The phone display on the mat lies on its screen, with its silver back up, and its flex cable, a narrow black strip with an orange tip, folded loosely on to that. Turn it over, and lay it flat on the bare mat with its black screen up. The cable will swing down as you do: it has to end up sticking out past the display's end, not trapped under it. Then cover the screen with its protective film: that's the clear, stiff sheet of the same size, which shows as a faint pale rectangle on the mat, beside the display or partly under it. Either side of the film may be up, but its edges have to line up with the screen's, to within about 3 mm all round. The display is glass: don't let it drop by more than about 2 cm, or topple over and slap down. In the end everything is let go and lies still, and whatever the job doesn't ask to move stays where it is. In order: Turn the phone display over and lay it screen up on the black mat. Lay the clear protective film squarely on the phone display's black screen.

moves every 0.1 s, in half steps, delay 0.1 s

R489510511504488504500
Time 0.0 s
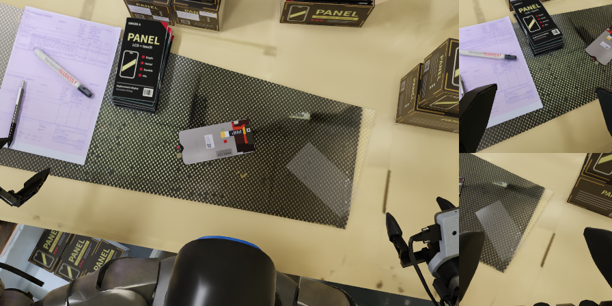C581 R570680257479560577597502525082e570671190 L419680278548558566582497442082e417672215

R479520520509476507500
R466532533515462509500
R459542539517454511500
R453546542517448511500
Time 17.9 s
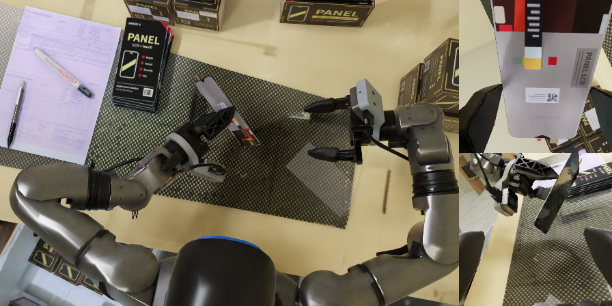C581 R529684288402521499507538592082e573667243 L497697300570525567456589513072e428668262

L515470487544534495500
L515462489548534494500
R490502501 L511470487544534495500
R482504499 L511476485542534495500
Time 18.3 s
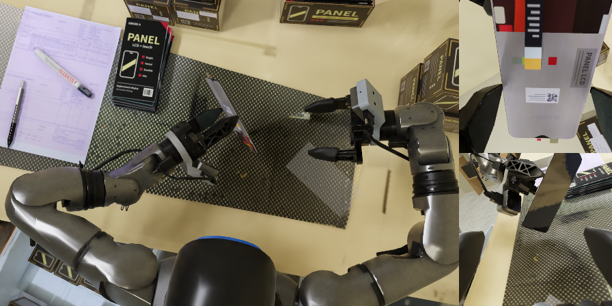C581 R529684288402521499507538592082e573667243 L499692298583507556464583543072e426669259

R472506500 L509480485540532495500
R464508499 L509478485540532495500
R460510499 L509478485542532495500
R458510497 L509476485542532497500
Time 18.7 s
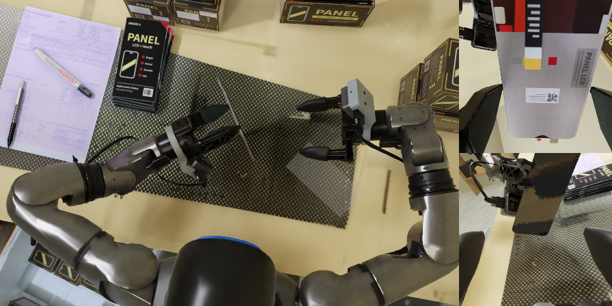C581 R525685289402522500508537593082e573667243 L501689295592492538478571567072e427669260

R460510497498500502500 L509474487542532495500
R460510497 L509472487542532495500
R462508497 L507474489540530495500
R464506497 L505474492538526495500
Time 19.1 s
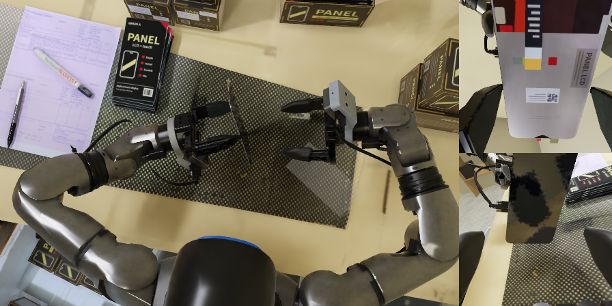C581 R519686289402521500508538592082e573668244 L503686292597483516495553585072e428670262

R474506498 L504480496528520496500
R480506497 L504482498522514496500
R488504497 L502486502512506497500e502508502
R492502497 L502488502508502497500e500508498
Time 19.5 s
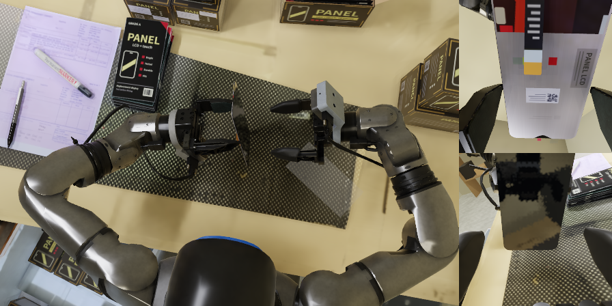C581 R515687289402521500508538592082e572669245 L504684291598481502506540592072e430670264

R496502496 L500488504
R496502498 L500488504
R496502498 L500492504
R496500498 L500492504
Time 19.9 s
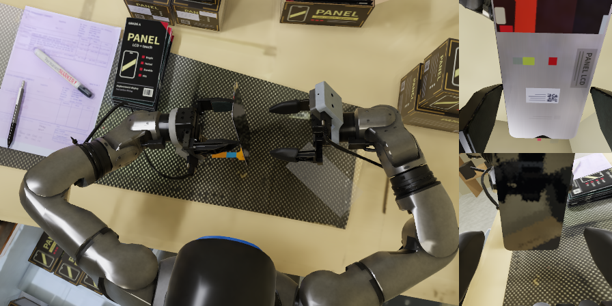C581 R515687289402521500508538592082e572669245 L504683291598480500507538592072e430671264

L500494504
L500496502
hold
hold
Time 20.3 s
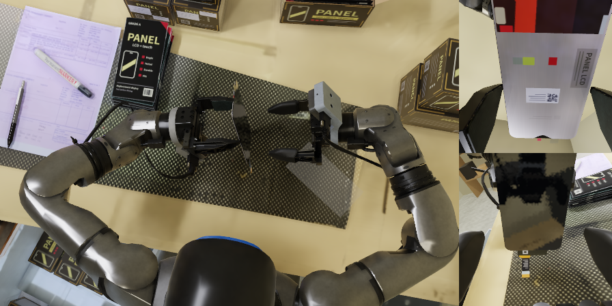C581 R514687288402521500508538592082e572669245 L504682291598480500507537593072e430671264

hold
hold
R494504498
R486506499502500502500
R478508500
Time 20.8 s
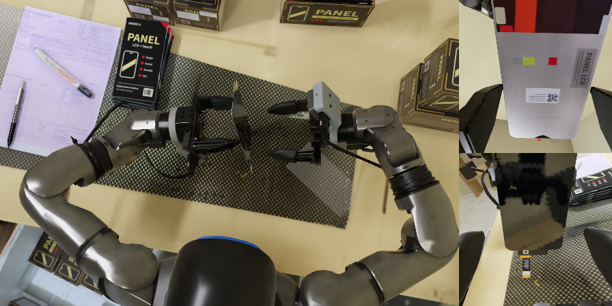C581 R514687288402521500508538592082e572669246 L504682291598480501507537593072e430671264

R472508500504500502500
R472506500
R474506500504498502500
R478504500
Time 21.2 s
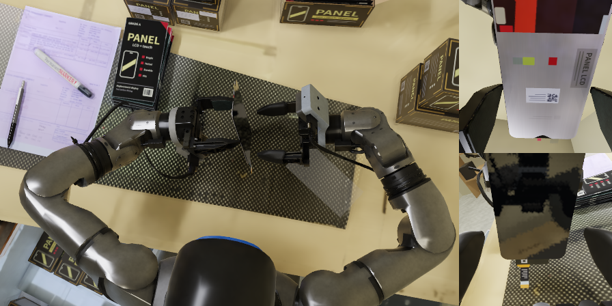C581 R509689288402520500507537593082e571671247 L504682291598480501507537593072e430671264

R480504501
R484506501
R486504499
R490504499
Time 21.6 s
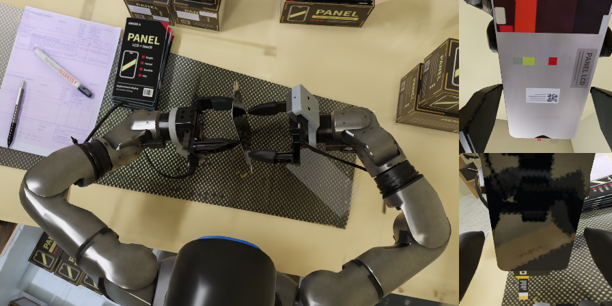C581 R506689288402519499507536593082e570672248 L504682291598480501507537593072e430671264

R492504499
R494502498500500498483
R498502498500500498483
R500502498500500500491
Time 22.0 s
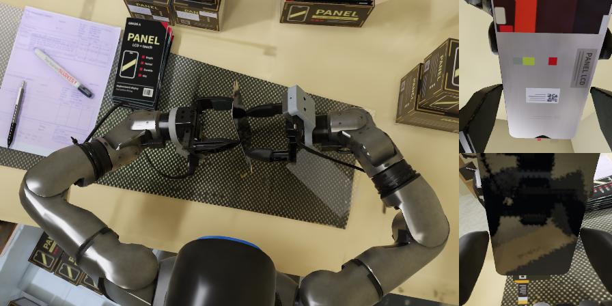C581 R504690288402519500507536593073e570672248 L504682291598480501507537593072e430671264

R500502500500500500494
R500502500500500500494
R500502500500500500494
R500500500500500498504
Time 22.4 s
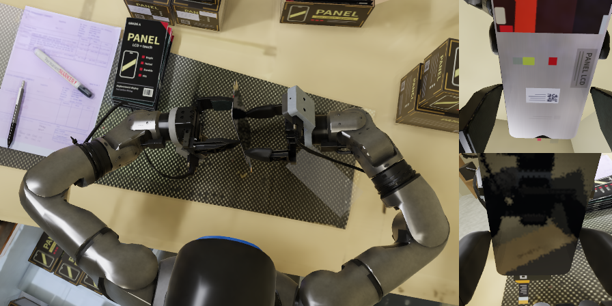C581 R504690288402519500507536593072e570672248 L504682291598480501507537593072e430671264

hold
hold
hold
hold
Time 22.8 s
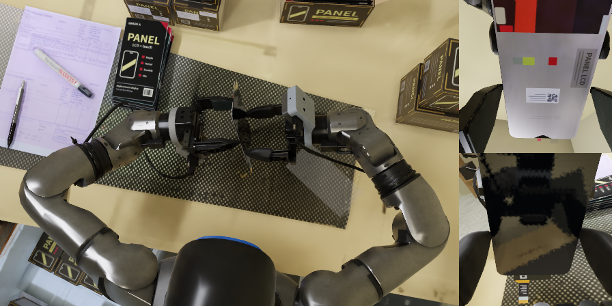C581 R504690288402520500507536593072e570672248 L504682291598480501507537593072e430671264

L500498502500500498514
L500498502500500498509
L500500502500500500507
hold
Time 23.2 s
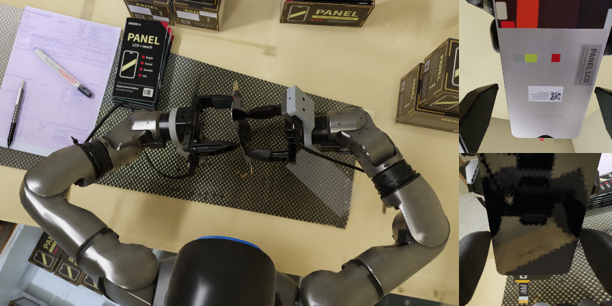C581 R504690288402521500508537593072e570672248 L504682291598479500508537593080e430671264

hold
hold
R514494501 L476506500
R528492500 L452510500
